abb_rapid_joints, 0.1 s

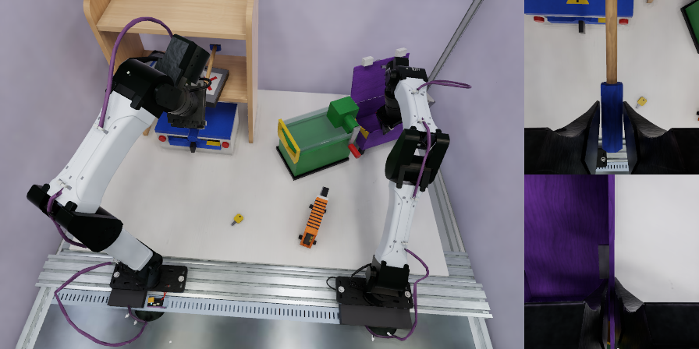R joints -4 140 136 -74 22 58, 497 -381 108, 17 -39 -91, -91 -41 1, 4. L joints -30 88 110 -79 -17 -23, 295 179 329, 62 -1 -79, -2 -100 1, 21. Camera -180 0 888, 52 2 -85, 6 -100 2
T_ROB_R: MoveAbsJ [-4.4,140.2,136.1,-74.4,22.3,58.3], vmax, fine, tool0;
T_ROB_R: g_MoveTo 4.1;
T_ROB_L: MoveAbsJ [-29.6,87.6,110.5,-78.5,-16.9,-23.3], vmax, fine, tool0;
T_ROB_L: g_MoveTo 20.9;

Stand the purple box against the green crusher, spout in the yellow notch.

T_ROB_R: MoveAbsJ [-2.3,137.5,131.7,-74.0,22.5,59.1], vmax, fine, tool0;
T_ROB_R: g_MoveTo 0.0;
T_ROB_L: MoveAbsJ [-36.4,75.9,95.5,-76.8,-21.2,-28.6], vmax, fine, tool0;
T_ROB_L: g_MoveTo 0.0;
